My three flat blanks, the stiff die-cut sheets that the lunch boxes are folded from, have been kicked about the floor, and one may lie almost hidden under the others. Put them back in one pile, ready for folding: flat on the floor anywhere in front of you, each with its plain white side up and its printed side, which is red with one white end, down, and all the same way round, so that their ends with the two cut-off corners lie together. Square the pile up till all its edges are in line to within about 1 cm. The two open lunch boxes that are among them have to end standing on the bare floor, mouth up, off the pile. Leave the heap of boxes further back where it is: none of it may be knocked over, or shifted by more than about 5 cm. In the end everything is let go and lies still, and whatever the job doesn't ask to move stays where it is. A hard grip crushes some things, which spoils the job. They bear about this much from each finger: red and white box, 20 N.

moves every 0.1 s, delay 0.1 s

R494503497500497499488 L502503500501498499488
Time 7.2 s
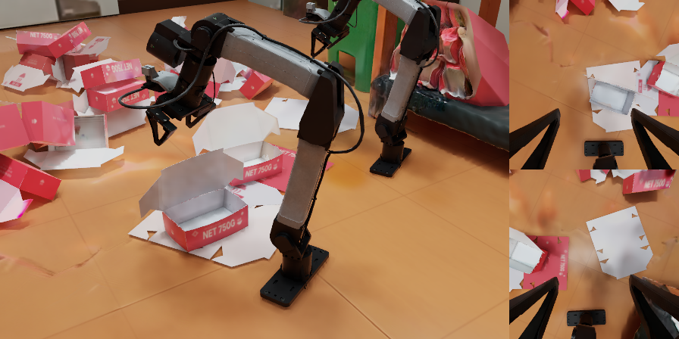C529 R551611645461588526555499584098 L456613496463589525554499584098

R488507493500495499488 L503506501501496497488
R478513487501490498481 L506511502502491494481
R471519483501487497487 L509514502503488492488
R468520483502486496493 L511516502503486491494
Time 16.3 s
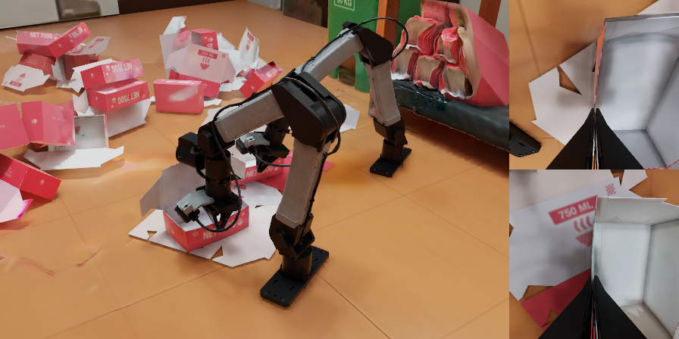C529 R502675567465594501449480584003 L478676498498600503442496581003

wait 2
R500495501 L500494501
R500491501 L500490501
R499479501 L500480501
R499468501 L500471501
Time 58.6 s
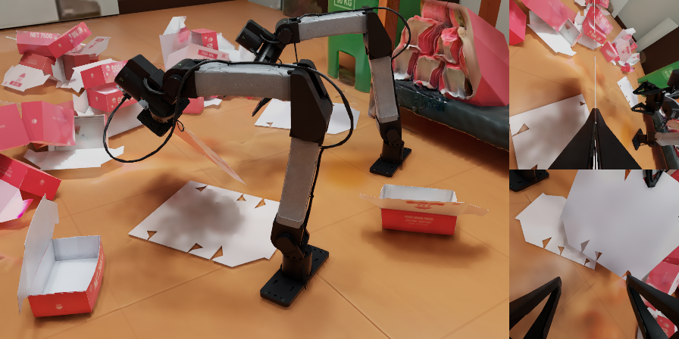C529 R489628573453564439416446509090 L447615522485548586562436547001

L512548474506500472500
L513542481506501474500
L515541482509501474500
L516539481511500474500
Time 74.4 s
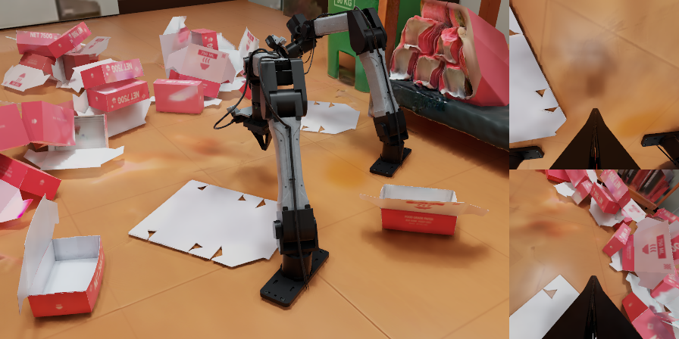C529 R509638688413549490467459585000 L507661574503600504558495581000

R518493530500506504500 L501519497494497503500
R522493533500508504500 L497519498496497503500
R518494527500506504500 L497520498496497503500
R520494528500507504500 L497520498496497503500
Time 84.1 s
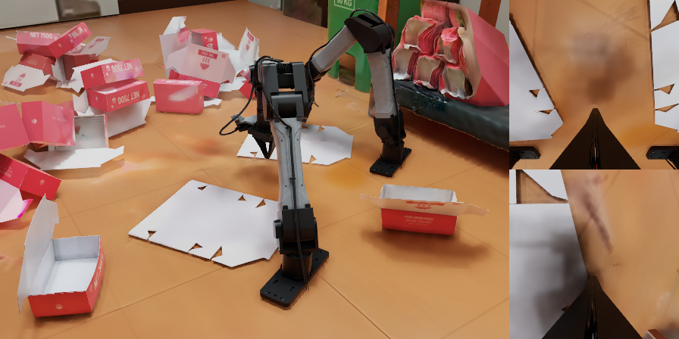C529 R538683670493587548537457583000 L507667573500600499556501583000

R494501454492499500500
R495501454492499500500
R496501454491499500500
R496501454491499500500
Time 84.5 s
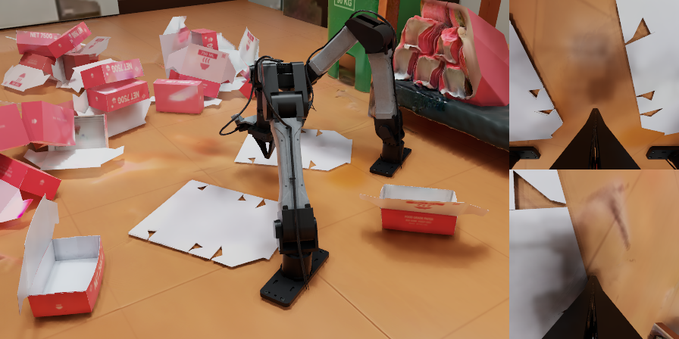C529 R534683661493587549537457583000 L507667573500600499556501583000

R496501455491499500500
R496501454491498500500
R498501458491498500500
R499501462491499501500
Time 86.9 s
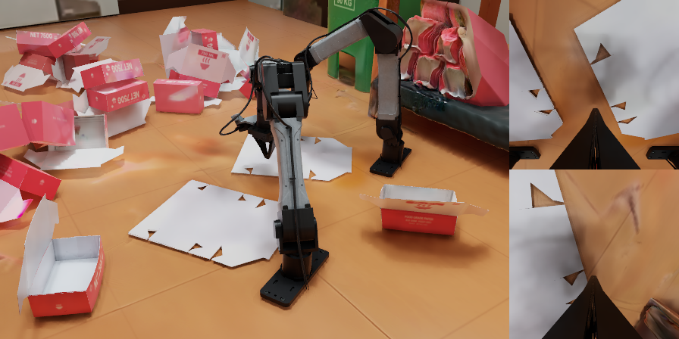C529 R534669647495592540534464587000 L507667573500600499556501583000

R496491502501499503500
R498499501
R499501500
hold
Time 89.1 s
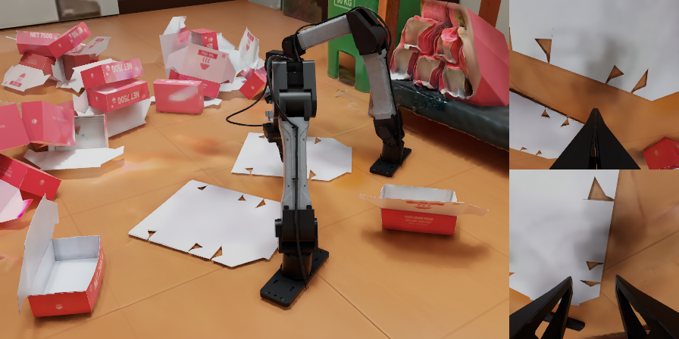C529 R533668640501599490508510599060 L519668570500600497599500514000

R508511491495499496500 L503507505503515500500
R508510492495499496500 L501507506503510500500
R508510492495499496500 L500506507504506500500
R508510492495499496500 L500507507504504500500
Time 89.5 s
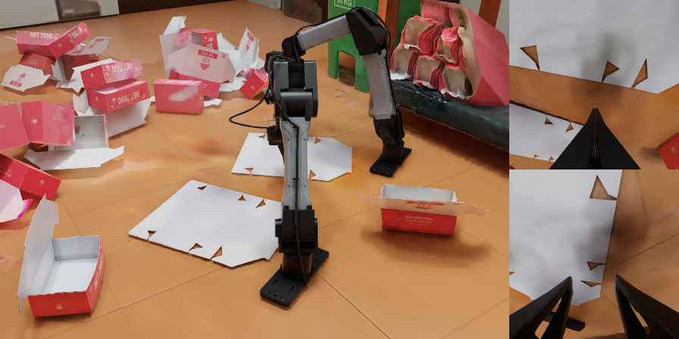C529 R533669640501599489507511599060 L520671569500600497600500502000

R507509493496500496500 L500508507503503500500
R506506495497500497500 L500504508504502500500
R504502497 L500503508504501500500
R503500498 L500502506
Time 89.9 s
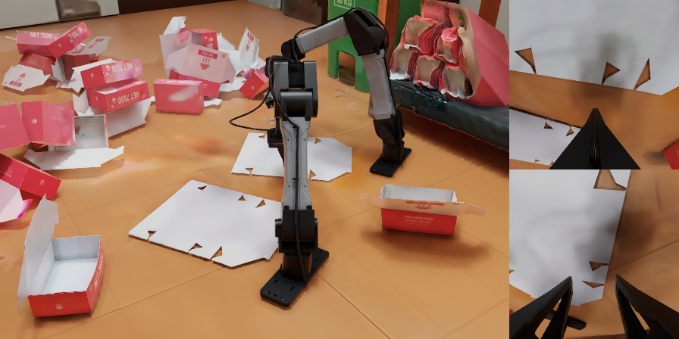C529 R534671639504599486507514599060 L520673569500600497600500501000

R502499499 L500501506
L500499506
L500499506
L500499505
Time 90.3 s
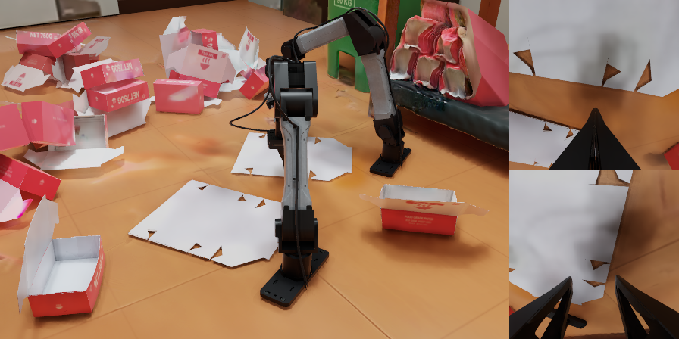C529 R535671638504599485507514599060 L520673570500600499600500501000

L500499503
hold
hold
hold
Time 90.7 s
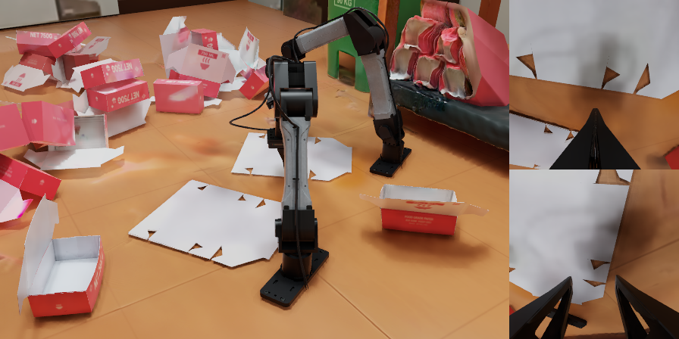C529 R535671638504599485507514599060 L520673571500600500600500500000

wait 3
R500503500 L500503499
R500506500 L500506499
R501514500 L499514500
R501521501 L499520501
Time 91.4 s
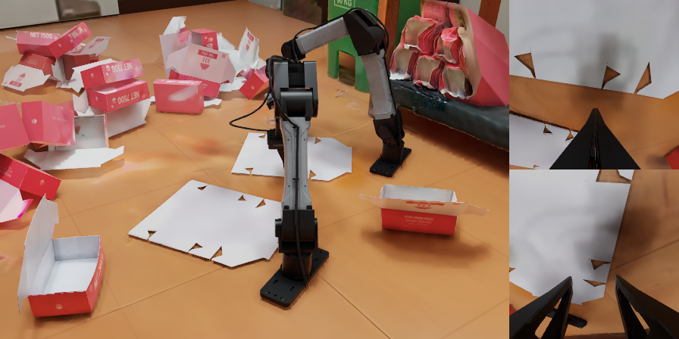C529 R536672638505599485507515599060 L520674570500600500600500500000

R500525502 L498523502
R498524503 L498523503
R496518503502499502500 L498520505
R495514504502499503500 L498519504
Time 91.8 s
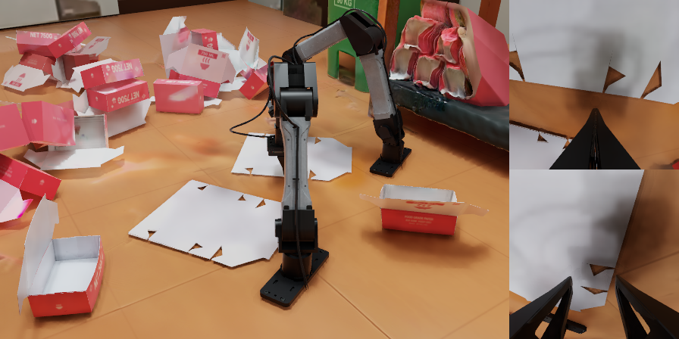C529 R537679637506598484508516598060 L520679570500600501600500500000

R495512504502499503500 L498520503
R496511503 L498519501
R497510502 L498520499
R497510502 L498521498497500500500
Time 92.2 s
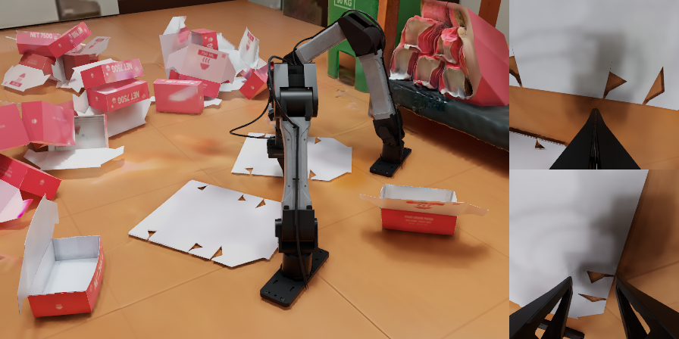C529 R536682638505599485507515599060 L520680571500600503600500500000

R497508502 L498522497496500500500
R497507502 L498521498496499500500
R498507501 L498522497496499500500
R498507501 L498521496496499500500
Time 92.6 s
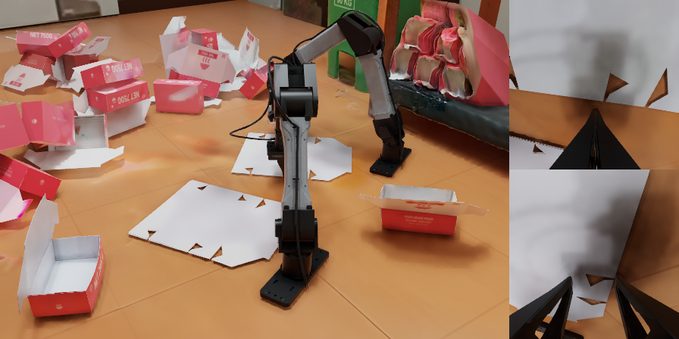C529 R536682638504599485507515599060 L520682571500600504600500499000

R498507501 L498520496496499500500
R498507501 L498517497496499500500
R498507501 L498516498496499500500
R498507501 L498516497496499500500
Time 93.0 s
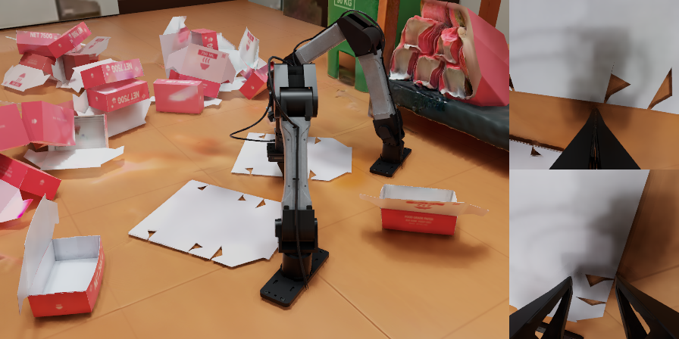C529 R536682638504599485507514599060 L520683571500600504600500499000

R498507501 L498516497496499500500
R499506500 L498514497496499500500
R500506500 L499512498497499500500
R500506500 L499511498
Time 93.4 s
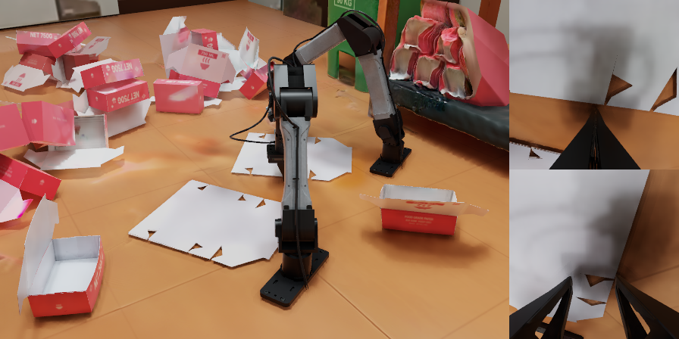C529 R536682638504599485507514599060 L520684571500600502600500499000

R500506500 L499511498
R500506500 L499511497
R500506500 L500511498
R500506500 L500511498
R500506500 L500511498
R500506500 L499511498
R500506500 L499511497
R500506500 L500511496497500500500
R500505499 L500511496497500500500
R500504499 L500511496497500500500
R499503497 L499511496497500500500
R499503494 L500511496497500500500
R499503491 L500511496497500500500
R499502488 L500511496497500500500
R498502486 L499511496497500500500
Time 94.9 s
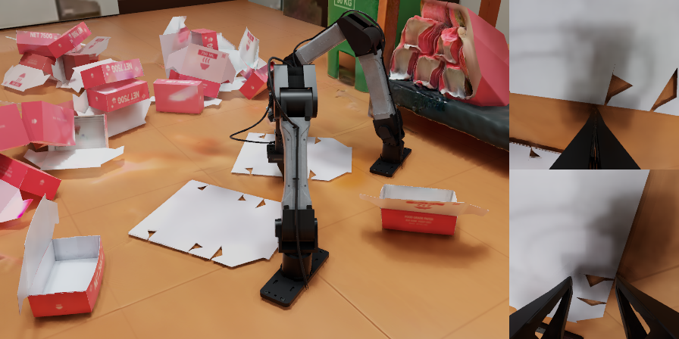C529 R536683638504599486507513599060 L520684571500600502600500499000

R497501484 L499511496497500500500
R497499484 L500511496497500500500
R498497484 L500511496497500500500
R499495485497501500500 L500511496497500500500
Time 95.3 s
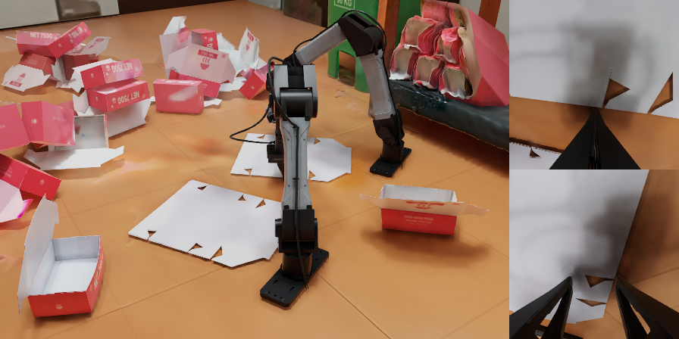C529 R535683636504599488506511599060 L520684571500600502600500499000

R499493485497501500500 L499511496497500500500
R499491484497501500500 L500511496497500500500
R499490484497500500500 L500511496497500500500
R500490484496500500500 L500511496497500500500
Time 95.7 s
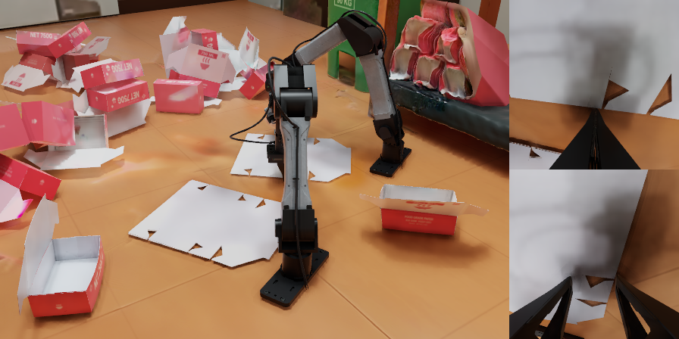C529 R535683636504599489507510599060 L520684571500600502600500499000

R500490484496500500500 L500511496497500500500
R500490484496500500500 L500511496497500500500
R500490484496500500500 L500511496497500500500
R500490484496500501500 L499511496497500500500
R500490485495499501500 L499511497
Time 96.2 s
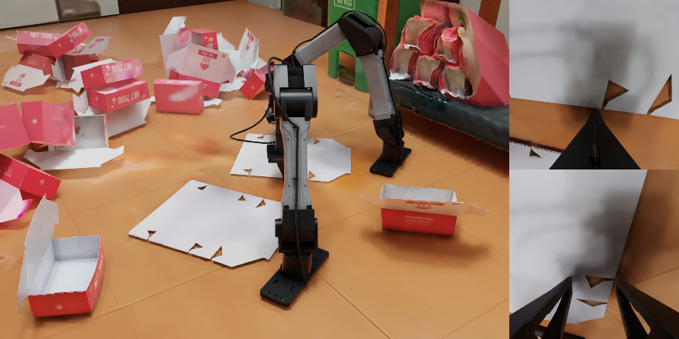C529 R535683636505599490508510599060 L520684570500600501600500499000

R501491487495499500500 L500511498
R501493488495500500500 L500511500
R500496501 L500511500
R499498512504502501500 L500511500
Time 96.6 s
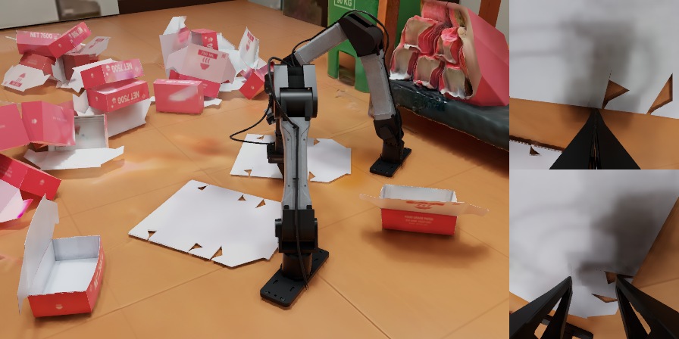C529 R535680628506598481506519598060 L520684570500600500600500499000

R498499514506501502500 L500511500
R498500514506501501500 L500511500
R498500512505501501500 L500511500
R498501509504500501500 L500511500
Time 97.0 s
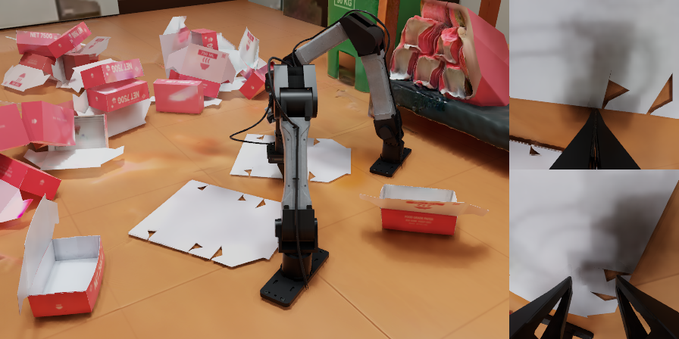C529 R535680630505598483507517598060 L520684570500600500600500499000

R497501506 L500511500
R497500503 L500511500
R498500501 L500511500
L500511500
